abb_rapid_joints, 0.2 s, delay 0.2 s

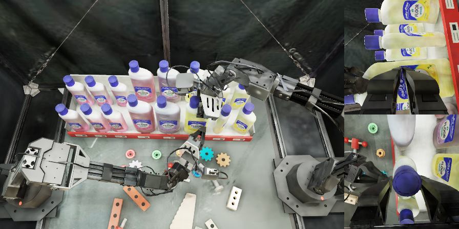R joints -35 2 6 9 65 -32, 212 -100 194, 2 34 -94, 100 -7 0, 43. L joints -3 37 2 107 60 -38, 164 -117 137, 80 -58 -14, -11 9 -99, 0. Camera -140 -20 875, 44 1 -90, -1 -100 -2
T_ROB_R: MoveAbsJ [-34.5,1.6,6.4,9.2,65.1,-31.9], vmax, fine, tool0;
T_ROB_R: g_MoveTo 42.7;
T_ROB_L: MoveAbsJ [-2.9,36.8,1.6,107.1,59.7,-38.4], vmax, fine, tool0;
T_ROB_L: g_MoveTo 0.0;

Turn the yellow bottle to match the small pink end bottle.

T_ROB_R: MoveAbsJ [-34.8,1.6,6.3,9.3,65.2,-32.1], vmax, fine, tool0;
T_ROB_R: g_MoveTo 53.8;
